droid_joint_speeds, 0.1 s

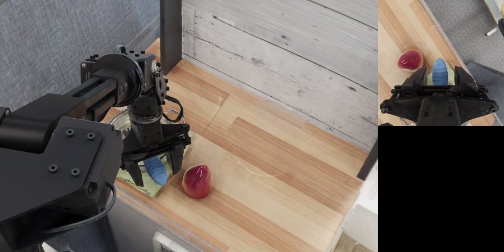R joints 22 4 33 -4 60 -31, 224 86 50, -12 -18 -98, -84 55 0, 40. Camera -18 -132 612, 47 32 -82, 56 -83 0

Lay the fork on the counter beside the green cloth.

[0.00, -0.02, 0.03, -0.01, -0.05, 0.02, 0.39]
